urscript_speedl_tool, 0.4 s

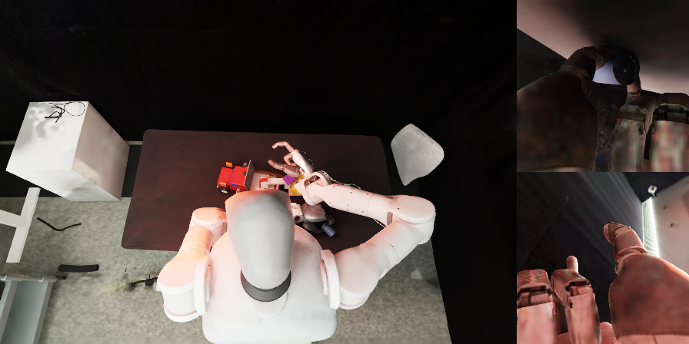R 58 973 474, -94 21 26, -25 7 -97, 48, tips -58 -64 199, -56 -125 200, -28 -77 96, -8 -81 90, 9 -89 81. L 290 1231 254, 50 84 -23, 72 -26 64, 31, tips -52 74 195, -52 115 196, -29 79 95, -10 81 92, 9 88 82. Camera 1248, 0 92 38, 100 0 0

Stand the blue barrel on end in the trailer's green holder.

speedl(in_tool([0.000, 0.000, 0.000, 0.00, 0.00, 0.00]), a=5) # right
rq_move(123) # right
set_thumb([0.000, 0.000, 0.000]) # right
set_index([0.000, 0.000, 0.000]) # right
set_middle([0.000, 0.000, 0.000]) # right
set_ring([0.000, 0.000, 0.000]) # right
set_little([0.000, 0.000, 0.000]) # right
speedl(in_tool([-0.018, 0.005, -0.044, 0.02, -0.03, -0.07]), a=5) # left
rq_move(207) # left
set_thumb([0.000, 0.000, 0.000]) # left
set_index([0.000, 0.000, 0.000]) # left
set_middle([0.000, 0.000, 0.000]) # left
set_ring([0.000, 0.000, 0.000]) # left
set_little([0.000, 0.000, 0.000]) # left
